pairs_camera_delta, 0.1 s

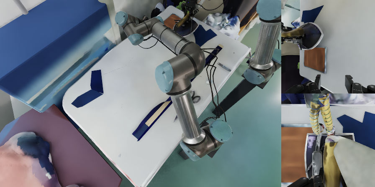R 354 -578 1307, 5 43 90, 73 60 -32, 35. L 43 -455 1213, 49 -14 86, -47 79 39, 51. Camera 1107, -4 -43 -90

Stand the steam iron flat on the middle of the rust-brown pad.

R: position x=-52 y=-58 z=+36 rotation rx=+0.0 ry=+0.1 rz=+0.0 grip=-35 | L: position x=+0 y=+0 z=+0 rotation rx=-0.1 ry=+0.0 rz=+0.0 grip=+1
